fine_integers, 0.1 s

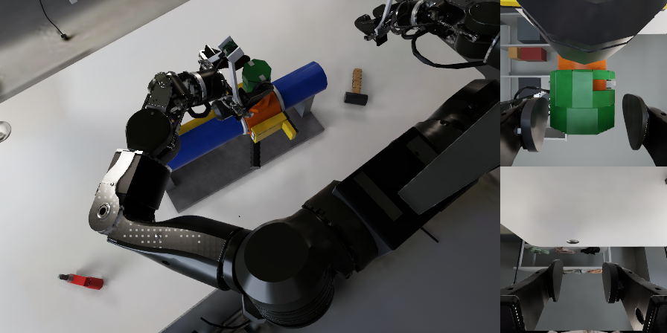R 360 -399 196, 82 3 -57, -3 100 0, 51. L 335 -48 276, -2 -93 -37, 100 -3 0, 72. Camera -6 206 852, 30 -21 -93, -58 -82 0
36010,-39867,19622,-325,21783,200,5112,33454,-4833,27610,15057,14682,-10220,7198

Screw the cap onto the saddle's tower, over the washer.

36012,-39850,19625,-325,21783,201,5388,33486,-4576,27708,15056,14683,-10220,7324
